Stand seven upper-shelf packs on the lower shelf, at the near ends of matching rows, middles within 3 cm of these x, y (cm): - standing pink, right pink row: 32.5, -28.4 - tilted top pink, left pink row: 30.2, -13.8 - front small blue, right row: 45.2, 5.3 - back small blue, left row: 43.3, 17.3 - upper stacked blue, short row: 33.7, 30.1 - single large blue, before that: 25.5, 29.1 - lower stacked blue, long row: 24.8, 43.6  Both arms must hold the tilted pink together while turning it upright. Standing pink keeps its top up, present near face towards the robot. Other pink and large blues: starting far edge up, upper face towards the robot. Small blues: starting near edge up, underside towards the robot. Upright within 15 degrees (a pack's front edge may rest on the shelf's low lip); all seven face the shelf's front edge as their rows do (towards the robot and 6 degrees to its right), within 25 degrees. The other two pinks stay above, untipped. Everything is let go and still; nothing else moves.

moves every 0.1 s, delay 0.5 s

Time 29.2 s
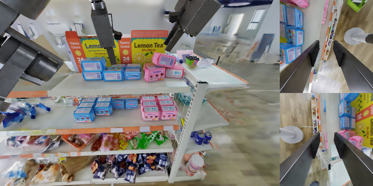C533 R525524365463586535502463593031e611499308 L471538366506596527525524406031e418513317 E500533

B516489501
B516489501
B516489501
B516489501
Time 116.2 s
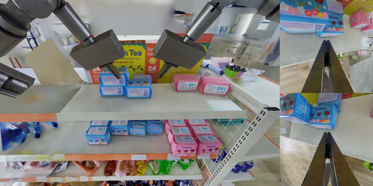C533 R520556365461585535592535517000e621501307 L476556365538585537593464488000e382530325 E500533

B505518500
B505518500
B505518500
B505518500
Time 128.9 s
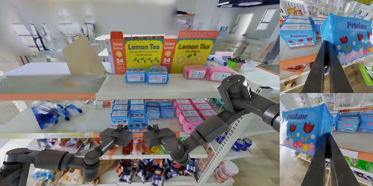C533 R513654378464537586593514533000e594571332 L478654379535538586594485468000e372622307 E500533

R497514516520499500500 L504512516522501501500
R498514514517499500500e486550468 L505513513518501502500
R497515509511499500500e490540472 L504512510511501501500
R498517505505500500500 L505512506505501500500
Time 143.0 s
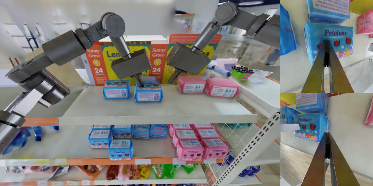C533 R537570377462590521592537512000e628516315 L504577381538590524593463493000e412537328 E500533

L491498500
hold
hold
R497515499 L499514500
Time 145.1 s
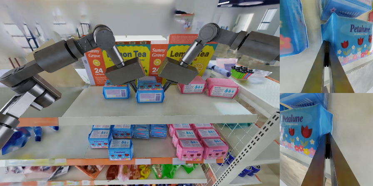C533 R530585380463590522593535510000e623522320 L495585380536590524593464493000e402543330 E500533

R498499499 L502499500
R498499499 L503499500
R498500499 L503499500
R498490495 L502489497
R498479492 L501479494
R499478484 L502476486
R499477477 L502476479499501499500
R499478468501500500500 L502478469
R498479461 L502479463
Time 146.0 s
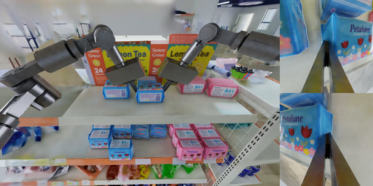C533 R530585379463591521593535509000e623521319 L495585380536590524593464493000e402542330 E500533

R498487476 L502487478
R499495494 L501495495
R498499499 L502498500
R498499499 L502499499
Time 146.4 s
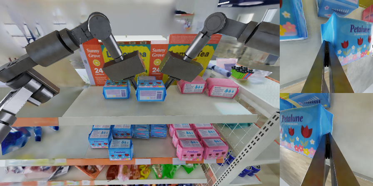C533 R530577372464591521593535509000e625517316 L495576372537590522593464493000e401537329 E500533

R498499499
R498499499 L502499500
R498499499 L502499500
R498499499 L502499500
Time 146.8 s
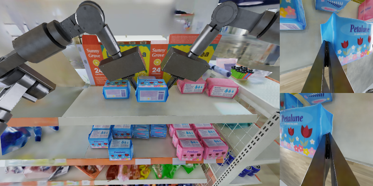C533 R530572364464591522593535509000e627512312 L495571365537590522593464492000e399534328 E500533

L502498500 B496502500
L502498500 B491504500
R498499499 L502499500 B487506500
R498499499 B484508500
R498499499 L502499500 B483508500
R498499499 L502499500 B482509500
L502499500 B482509500
R498500499 L502499500 B482509500
R498500499 L502499500 B482509500
R498499499 L502499500 B483508500
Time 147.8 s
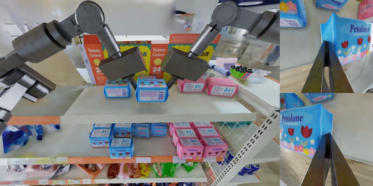C533 R530572364464591522593535509000e627512312 L495571365537590522593464492000e400534328 E500533

R498499499 L502499500 B483508500
L502499500 B483508500
R498499499 L502499500 B483508500
R498499499 L502499500 B482509500
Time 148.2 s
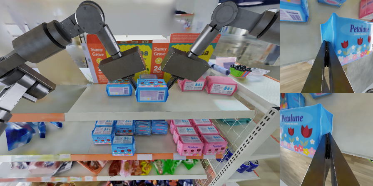C533 R530572364464591522593535509000e627512313 L495571365537590522593464492000e400534328 E500533

R498499499 L502499500 B482509500
R498499499 L502499500 B482509500
L502499500 B482509500
R498499499 L502498500 B483508500
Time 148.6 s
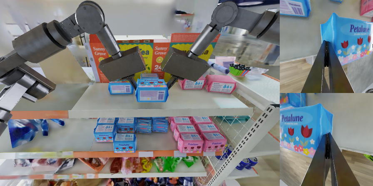C533 R530572364464591522593535509000e627512312 L495571365537590522593464492000e400534328 E500533

R498499499 L502498500 B483508500
R498499499 L502499500 B483508500
R498499499 B483509500
L502499500 B482509500
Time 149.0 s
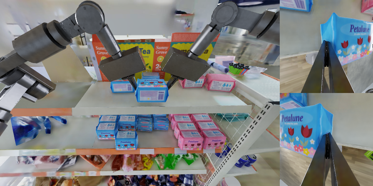C533 R530572364464591522593535509000e627512313 L495571365537590522593464492000e400534328 E500533

R498499499 L502499500 B482509500
R498499499 L502499500 B482509500
L502499500 B482508500
R498499499 L502499500 B483508500
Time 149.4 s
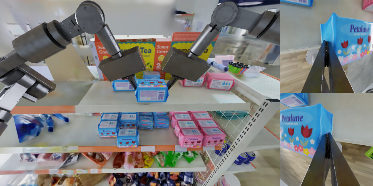C533 R530572364464591522593535509000e627512312 L496571365537590522593464492000e400534328 E500533

L502499500 B483508500
R498499499 L502499500 B483509500
R498499499 L502499500 B483509500
R498499499 L502499500 B482509500
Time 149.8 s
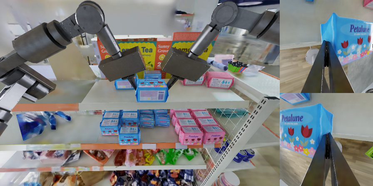C533 R530572364464591522593535509000e627512313 L496571365537590522593464492000e400534328 E500533

R498500499 L502498500 B482509500
R498500499 L502498500 B482508500
R498499499 L502499500 B482508500
R498499499 L502499500 B483508500
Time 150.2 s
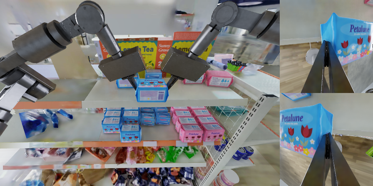C533 R530572364464591522593535509000e627512313 L496571365537590522593464492000e400534328 E500533

R498499500 L502499499 B483509500
R498499499 L502499499 B483509500
R498499499 L502499500 B483509500
R498499499 L502499500 B482508500
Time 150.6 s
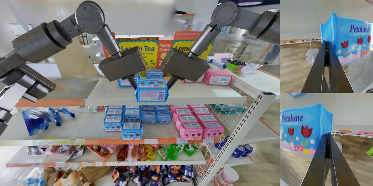C533 R530572364464591522593535509000e627512313 L496571365537590522593464492000e400534328 E500533

R498499499 L502499500 B482508500
R498499499 L502499500 B482508500
R498499499 L502499500 B482509500
R498499499 L502499500 B483509500
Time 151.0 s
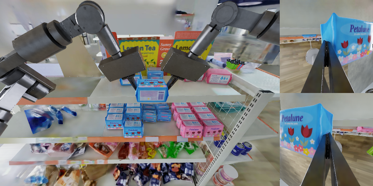C533 R530572364464591522593535509000e628512313 L496571365537590522593464492000e400534328 E500533

R498499499 L502499500 B483509500
R498499499 L502499500 B483509500
R498499499 L502499500 B487506500
R498500499 L502499500 B491504500
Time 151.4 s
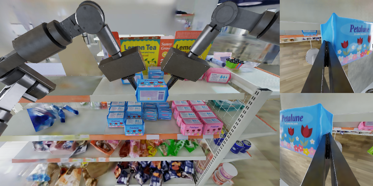C533 R530572364464591522593535509000e627512313 L496571365537590522593464492000e400534328 E500533

R498499499 L502499500
R498499499 L502498500
R498499499 L502498500
R498499499 L502499500
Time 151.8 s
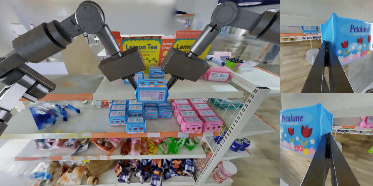C533 R530572364464591522593535509000e628512313 L496571365537590522593464492000e400534328 E500533

R476510500 L479511500
R453522500 L457522500
R453533500501500501500 L459533501502500500500
R462539500503499501500 L466538503503499500500
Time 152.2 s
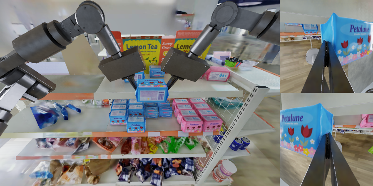C533 R530572364464591522593535509000e626512313 L495571365537590522593464492000e398535328 E500533

R477547501505499500500 L481547504504500499500
R488553502506500500500 L492554504506500499500
R494558503507500500500 L498558504507500499500
R496559503507499501500 L500559504507500499500
R498559503508499501500 L501560503508500499500
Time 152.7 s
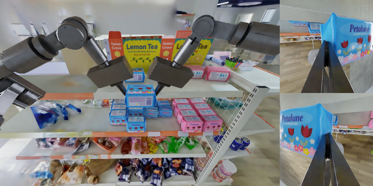C533 R515582365464590524593535510000e617515317 L481582365536590525593465492000e385543329 E500533

R498559503509500500500e488513508 L502559503509500499500
R497556503513499500500e480509507 L502557504512500500500
R497553503516499500500 L502555504515500500500
R497550503520498500500 L502551504519501500500
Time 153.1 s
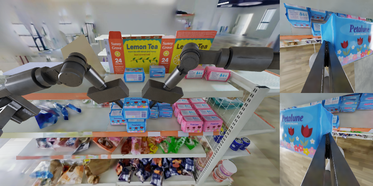C533 R511602366464588531593534512000e614521321 L477602367536588532593466489000e376558329 E500533

R496548503523498500500 L501548504522501500500
R495541502524498500500 L501543503523500500500e497573470
R495538501524499500500 L501538502524500499500e498572463
R495531500523499500500 L500531500524501499500
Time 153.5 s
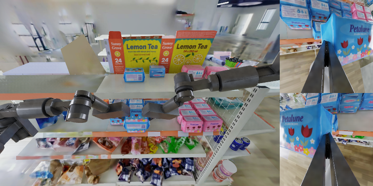C533 R511630369464581547593531517000e609529325 L477629369536581547593468483000e372580326 E500533

R495523500524499500500 L500524501524501500500
R495518500524499500500e484572493 L500518502524500501500
R494517500524499500500e489573488 L499516501524500500500
R496517501524500501500 L500516501524501500500
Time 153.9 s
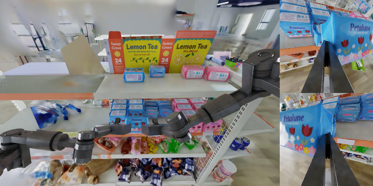C533 R511648372464560572593524527000e598550331 L476648373535561571594476474000e370606317 E500533

R496517500524500501500 L500516501524501501500
R495516500523499500500 L501515502524501501500
R495515502522499500500e495559472 L501515502523501501500
R496513507518499501500e501550474 L503511508519501501500
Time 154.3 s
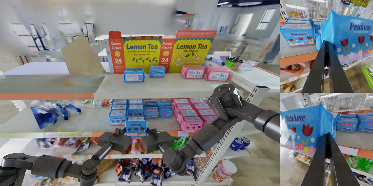C533 R510656374464531588593512534000e590580330 L475657374535531588594487468000e370625303 E500533

R499512512513500501500 L504509513514501501500
R499508519508500500500 L504505520509500500500
R500504524505499500500 L505503524506500500500
R500502526504499500500e503510493 L504502527504500501500
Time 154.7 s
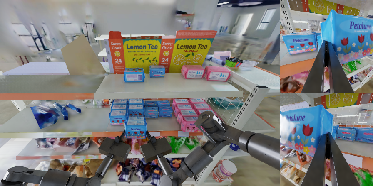C533 R509663375464498593593499536000e584604322 L474663376535499594594500465000e374635296 E500533

R501502528503500500500e503511492 L504502528503501501500
R502503526 L504502527
R500504524 L505502524
R499507514494499500500 L503506515494500500500
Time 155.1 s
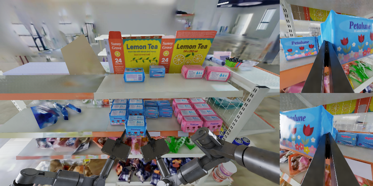C533 R509667380464483592593494535000e582618314 L474668381535484592594506466000e382638295 E500533

R498510505488499500500 L503510505488500500500
R499506501492500500500 L501507501492500500500
Re507501500
Re505504498
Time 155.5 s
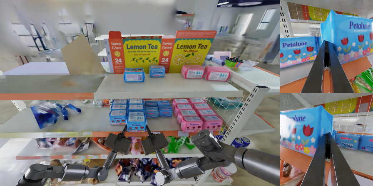C533 R510668392464479591593492535000e582621312 L475669393535480591594508465000e390636299 E500533

hold
hold
hold
hold
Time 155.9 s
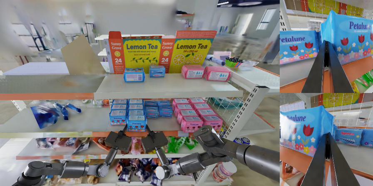C533 R510671396464489593593496536000e585618315 L475672397535489593594504466000e388634300 E500533

hold
R506499500 L494500500
R513500500 L487500500
R517500500 L484499500
R517500501 L483499500
R510498483 L490498482
R504497464e517506497 L496497464
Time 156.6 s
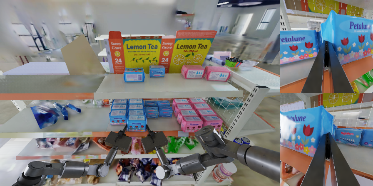C533 R510671396464489593593496536000e586618314 L475672397535489593594504465000e388634300 E500533

R501495463496500500500e519499501 L498496463495500500500
R502493468492500500500 L499494467491500500500
R503487478486500500500 L497488477486500499500
R502484485481500500500 L498485484482500499500
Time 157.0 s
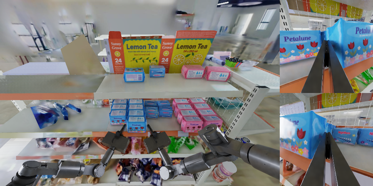C533 R514672395463489592593497537000e590618315 L471672396536490593593504464000e383633300 E500533

R502481491479500500500 L498483489479500500500
R502479493477500500500 L498481491477500500500
R502478494477500499500 L499480492476500499500
R501478493477500499500 L499480492476500499500
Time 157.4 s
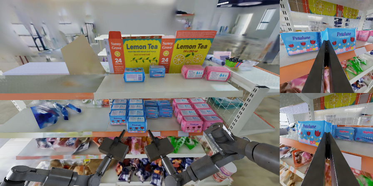C533 R515669380462494592592498538000e597616316 L471669381537495593593502463000e374634296 E500533

R501477493477500500500 L499478492477500500500
R502475493477500500500 L498476492477500500500
R502468494477500500500 L499468493477500499500
R501462494477500500500 L500463494477500500500
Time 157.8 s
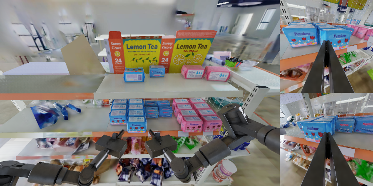C533 R516661374462528588593511536000e606595326 L471662375537528589593489464000e364626300 E500533

R500455495477500500500 L500457495477500500500
R500451496477501501500 L501452494477500500500e506444523
R500448497480501501500e513450487 L501447495480500500500e508450517
R499446496483501501500 L502447494483500499500
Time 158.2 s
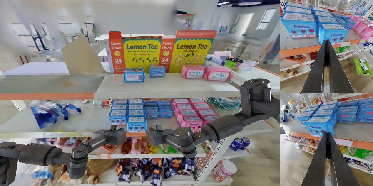C533 R516652370462557573593522531000e613570330 L470652371537557573593477471000e362610311 E500533

R499444495486501501500 L501444496487500499500
R500442496489501500500 L501441496489500500500
R500441496491501500500 L501440496492500500500
R499442495493500500500 L501441495493500500500
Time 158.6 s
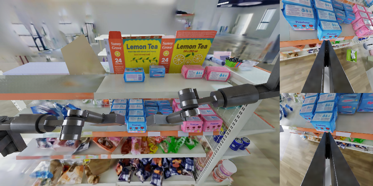C533 R517635367463579549593530522000e619542328 L470634368537578550593468481000e364586322 E500533

R500441497493500500500 L501440497493500500500
R500442499493500501500 L502440499494500500500
R502445508496500501500 L505444507497500500500
R504448516e490479492 L508448514
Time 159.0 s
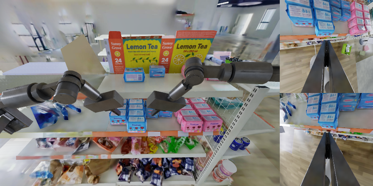C533 R516611366462587533593534516000e621529323 L470611366538586534593465487000e367565326 E500533

R507453527502499500500e489482493 L511453525502499500500
R508457535505499500500 L514457533504498500500
R505476522 L509476520503499500500
R501494505 L503493504
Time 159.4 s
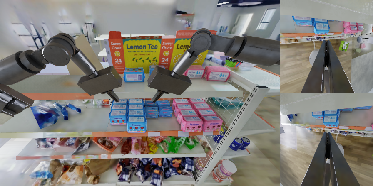C533 R517587366462589525593536512000e620521320 L471586366538589526593464491000e373548327 E500533

hold
hold
B505501500
B510502500
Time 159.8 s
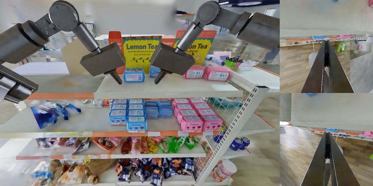C533 R520568377462588527592536514000e616515318 L475568376538588529593463491000e383535327 E500533

B514503500
B518504500
B519504500
B519504500
B519503500
B519503500
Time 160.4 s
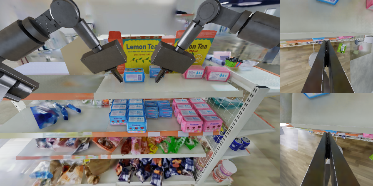C533 R520568378462588528592536514000e616514318 L476566377538588530593464490000e384534327 E500533

B519503500
B519504500
B519504500
B519504500
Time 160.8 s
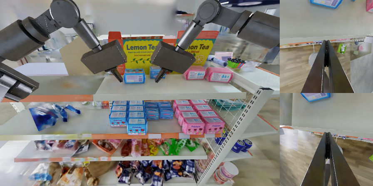C533 R520568378462588528592536514000e616514317 L476566377538588530593464490000e384534327 E500533

B519504500
B519503500
B519503500
B519503500
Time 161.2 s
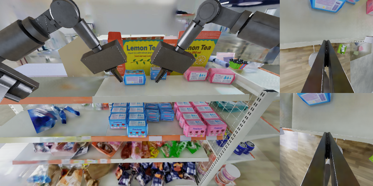C533 R520568378462588528592536514000e616514317 L476566377538588530593464490000e384534327 E500533

B520504500
B520504500
B520504500
B519504500
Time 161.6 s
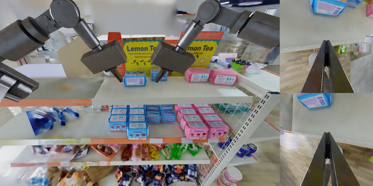C533 R520568378462588528592536514000e616514317 L476566377538588530593464490000e384534327 E500533

B519504500
B519504500
B519503500
B519503500
